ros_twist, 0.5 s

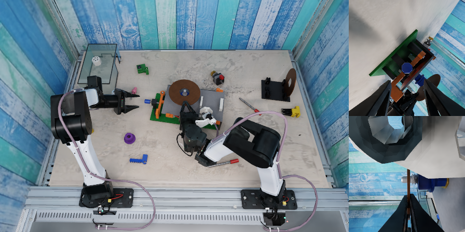R 334 5 147, 99 11 2, 1 5 -100, 3. L 396 222 71, 29 -85 -43, 70 -12 71, 43. Camera -177 29 949, 49 2 -87, 2 -100 -2

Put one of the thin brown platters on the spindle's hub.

right_twist: {linear: {x: 0.000, y: -0.001, z: 0.000}, angular: {x: 0.00, y: -0.01, z: 0.00}}
right_gripper: {position: 0.000}
left_twist: {linear: {x: 0.000, y: 0.000, z: 0.000}, angular: {x: 0.00, y: 0.00, z: 0.00}}
left_gripper: {position: 0.044}
